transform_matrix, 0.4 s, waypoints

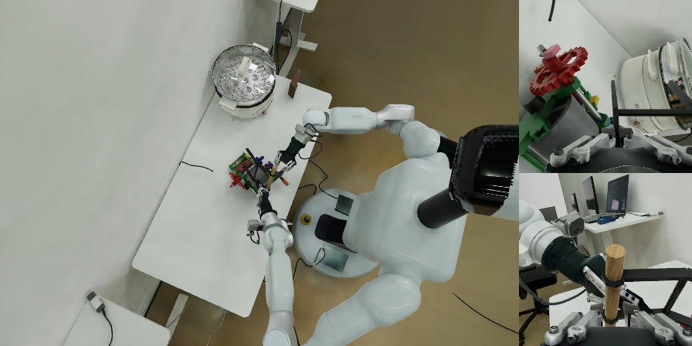R 430 -27 229, 25 94 -22, 93 -29 -21, 24. L 485 -4 179, 53 -71 -47, 0 -56 83, 6. Camera 390 213 1336, 9 -21 -97, -93 -37 0
right matrix: 0.265 0.932 0.246 0.430 0.152 -0.292 0.944 -0.027 0.952 -0.213 -0.219 0.229; gripper: 0.024
left matrix: 0.851 0.000 0.526 0.485 0.437 -0.558 -0.706 -0.004 0.293 0.830 -0.474 0.179; gripper: 0.006

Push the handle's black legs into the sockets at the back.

right matrix: 0.264 0.932 0.247 0.421 0.153 -0.294 0.944 -0.062 0.952 -0.211 -0.220 0.238; gripper: 0.023
left matrix: 0.848 0.004 0.530 0.486 0.442 -0.558 -0.703 -0.003 0.293 0.830 -0.475 0.181; gripper: 0.000
